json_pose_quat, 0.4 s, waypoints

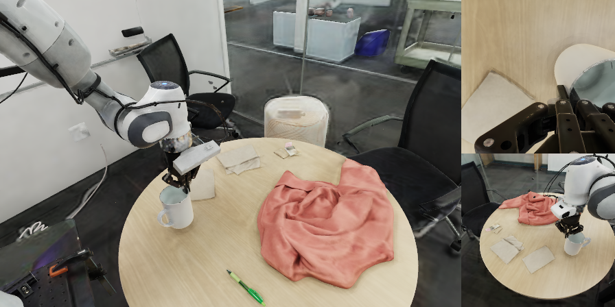R 533 110 133, -3 0 -100, -98 -17 3, 5. Camera 342 -535 745, 39 70 -60, 83 -54 -9
{"arm": {"position": [0.533, 0.110, 0.133], "rotation": [0.010, 0.766, -0.643, -0.008], "gripper": 0.005}}

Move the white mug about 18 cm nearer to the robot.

{"arm": {"position": [0.421, 0.106, 0.136], "rotation": [0.012, 0.766, -0.643, -0.010], "gripper": 0.000}}
